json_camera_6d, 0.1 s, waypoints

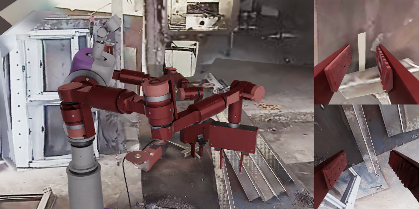R 266 223 1350, 0 94 34, 93 12 -34, 61. L 184 227 1723, 0 94 34, -91 14 -38, 31. Base. Head 0 54. Camera 816, 0 -94 -34
{"right": {"position": [0.266, 0.223, 1.350], "rotation": [0.365, -0.315, 0.876, 0.931, 0.122, -0.344], "gripper": 0.061}, "left": {"position": [0.184, 0.227, 1.723], "rotation": [0.407, 0.311, -0.859, -0.913, 0.136, -0.384], "gripper": 0.031}, "base": [0.000, 0.000, 0.000], "head": [0.001, 0.942]}

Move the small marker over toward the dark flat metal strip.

{"right": {"position": [0.267, 0.223, 1.350], "rotation": [0.361, -0.321, 0.876, 0.933, 0.114, -0.342], "gripper": 0.059}, "left": {"position": [0.184, 0.227, 1.723], "rotation": [0.404, 0.314, -0.859, -0.915, 0.131, -0.382], "gripper": 0.023}, "base": [0.000, 0.000, 0.000], "head": [0.000, 0.939]}
